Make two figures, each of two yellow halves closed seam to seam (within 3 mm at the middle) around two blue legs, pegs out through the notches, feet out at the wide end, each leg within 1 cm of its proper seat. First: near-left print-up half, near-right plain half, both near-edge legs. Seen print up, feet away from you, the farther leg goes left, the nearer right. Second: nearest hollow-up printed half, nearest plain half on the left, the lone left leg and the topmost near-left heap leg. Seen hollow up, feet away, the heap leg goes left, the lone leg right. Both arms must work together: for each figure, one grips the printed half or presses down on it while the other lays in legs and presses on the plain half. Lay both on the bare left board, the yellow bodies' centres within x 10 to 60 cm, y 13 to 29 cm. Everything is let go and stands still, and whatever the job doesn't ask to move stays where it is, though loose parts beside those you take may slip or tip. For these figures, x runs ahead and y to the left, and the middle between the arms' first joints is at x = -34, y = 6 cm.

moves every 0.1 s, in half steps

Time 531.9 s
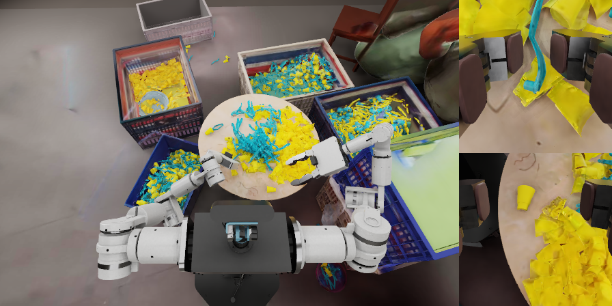C563 R580796375436576494491500600100e664771329 L505834411525588540585500447037e422787334

hold
hold
hold
hold
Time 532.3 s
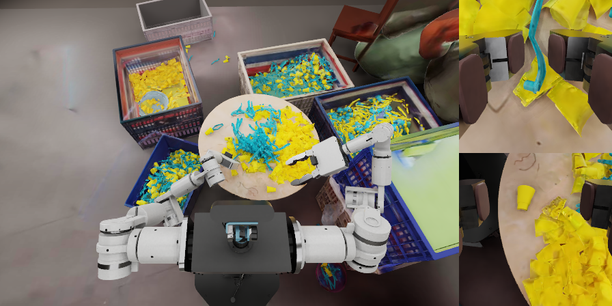C563 R580796375436576494491500600100e664771329 L505834411525588540585500447036e422787334

hold
hold
hold
hold
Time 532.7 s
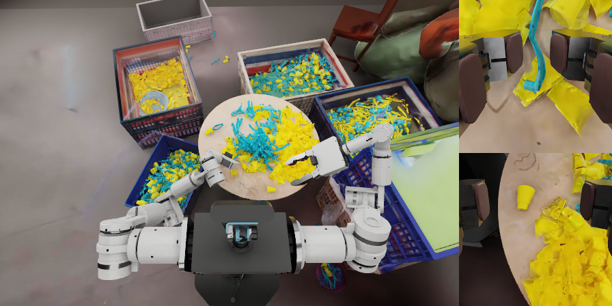C563 R580796375436576494491500600100e664771329 L505834411525588540585500447038e422787334

hold
hold
hold
hold
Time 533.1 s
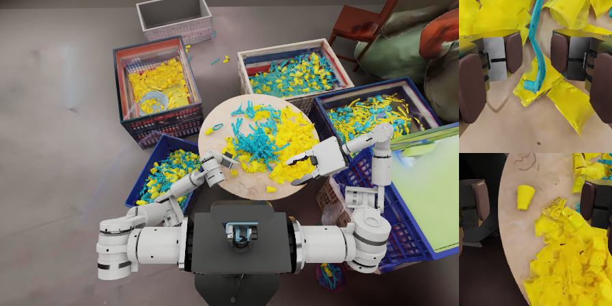C563 R580796375436576494491500600100e664771329 L505834411525588540585500447039e422787334

hold
hold
hold
hold
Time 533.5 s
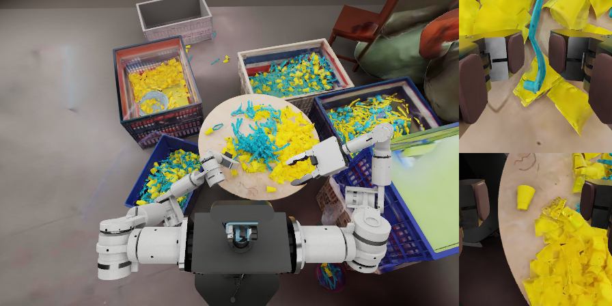C563 R580796375436576494491500600100e664771329 L505834411525588540585500447036e422787334

hold
hold
hold
hold
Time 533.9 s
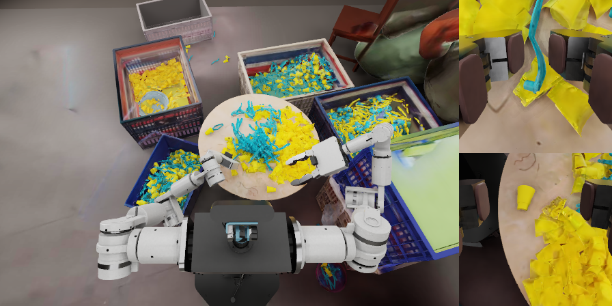C563 R580796375436576494491500600100e664771329 L505834411525588540585500447037e422787334

hold
hold
hold
hold
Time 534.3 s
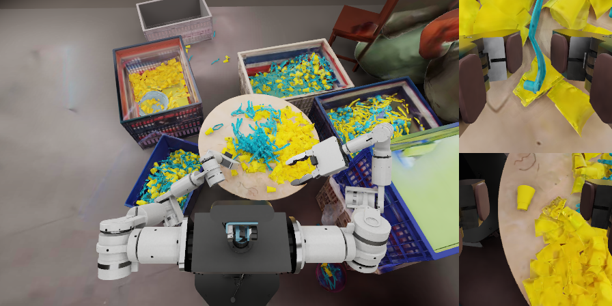C563 R580796375436576494491500600100e664771329 L505834411525588540585500447038e422787334

hold
hold
hold
hold
